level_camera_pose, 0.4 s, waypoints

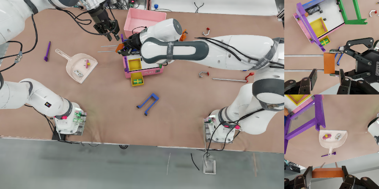R -112 717 518, -74 65 18, -33 -12 -94, 58. L -145 660 537, 36 89 -27, 87 -43 -24, 44. Camera 1090, 1 95 32, 100 -1 0
R472679380426565518467488406058 L464665384536589473587457476044

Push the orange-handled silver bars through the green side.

R508679393419557512477488403018 L457666386555578469584449520045
